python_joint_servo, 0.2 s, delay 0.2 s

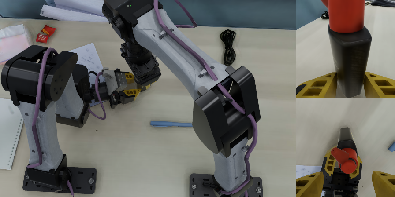R joints 40 118 106 -80 -1 97, 296 19 135, -4 -1 -100, -85 -53 4, 57. L joints -9 127 22 83 61 19, 287 37 31, 30 -94 -18, -95 -31 1, 30. Camera 14 -15 796, 29 2 -96, 5 -100 0
right.servo_j([0.694, 2.055, 1.851, -1.397, -0.017, 1.701])
right.gripper.move(0.057)
left.servo_j([-0.160, 2.219, 0.379, 1.450, 1.067, 0.337])
left.gripper.move(0.030)

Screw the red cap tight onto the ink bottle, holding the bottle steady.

right.servo_j([0.698, 2.039, 1.864, -1.407, 0.001, 1.705])
right.gripper.move(0.058)
left.gripper.move(0.023)
